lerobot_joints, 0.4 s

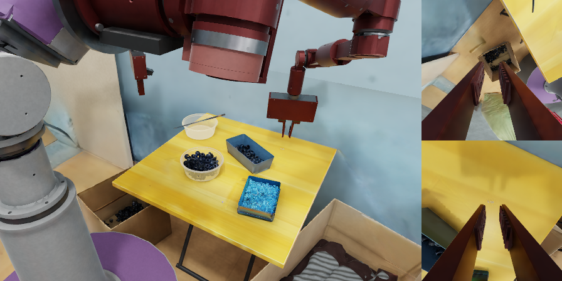R joints 28 74 -7 -46 84 62 11, 643 -254 78, 12 6 -99, 38 -92 -1, 17. L joints -29 53 -2 -104 -74 86 -29, 451 287 190, 0 1 -100, -62 -78 0, 18. Camera -318 -553 654, 70 47 -53, 55 -83 0
{"right_j1.pos": 27.7, "right_j2.pos": 74.3, "right_j3.pos": -6.9, "right_j4.pos": -46.1, "right_j5.pos": 84.1, "right_j6.pos": 61.9, "right_j7.pos": 10.7, "right_grip.pos": 18, "left_j1.pos": -28.5, "left_j2.pos": 53.1, "left_j3.pos": -2.3, "left_j4.pos": -104.2, "left_j5.pos": -74.5, "left_j6.pos": 85.7, "left_j7.pos": -29.0, "left_grip.pos": 20}

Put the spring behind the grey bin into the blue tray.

{"right_j1.pos": 24.9, "right_j2.pos": 74.5, "right_j3.pos": -3.8, "right_j4.pos": -42.3, "right_j5.pos": 86.2, "right_j6.pos": 60.6, "right_j7.pos": -11.5, "right_grip.pos": 19, "left_j1.pos": -28.5, "left_j2.pos": 53.1, "left_j3.pos": -2.3, "left_j4.pos": -104.2, "left_j5.pos": -74.5, "left_j6.pos": 85.7, "left_j7.pos": -29.0, "left_grip.pos": 21}
